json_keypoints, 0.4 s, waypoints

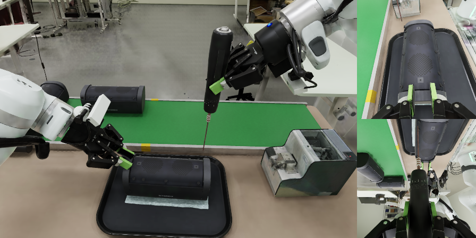R 398 -85 325, 1 77 -64, -100 1 0, 37. L 368 125 115, -6 -78 -63, -100 7 0, 30. Camera -51 -4 576, 79 -1 -62, 0 -100 1
{"right": {"points": [397.1, -177.5, 402.3, 426.5, -85.6, 325.4, 369.2, -85.3, 325.3]}, "left": {"points": [374.3, 218.2, 190.4, 342.7, 126.9, 115.0, 392.4, 123.4, 114.9]}}

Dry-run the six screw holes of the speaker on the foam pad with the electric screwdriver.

{"right": {"points": [395.6, -241.9, 406.5, 406.1, -149.5, 330.0, 386.1, -149.4, 330.0]}, "left": {"points": [374.7, 219.0, 184.6, 342.5, 128.7, 108.1, 392.6, 124.9, 108.0]}}
